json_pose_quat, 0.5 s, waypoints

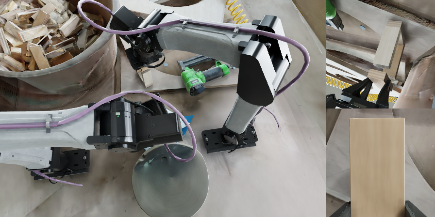R 296 -27 161, 39 14 -91, 34 -94 0, 35. L 101 -25 213, 67 -16 -73, -12 94 -32, 69. Camera -99 -48 697, 35 -5 -94, -15 -99 0
{"right": {"position": [0.296, -0.027, 0.161], "rotation": [0.035, -0.963, -0.169, -0.209], "gripper": 0.035}, "left": {"position": [0.101, -0.025, 0.213], "rotation": [0.346, -0.113, 0.922, -0.131], "gripper": 0.069}}

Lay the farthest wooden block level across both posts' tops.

{"right": {"position": [0.292, -0.029, 0.149], "rotation": [0.028, -0.965, -0.171, -0.197], "gripper": 0.022}, "left": {"position": [0.101, -0.026, 0.213], "rotation": [0.348, -0.114, 0.922, -0.129]}}
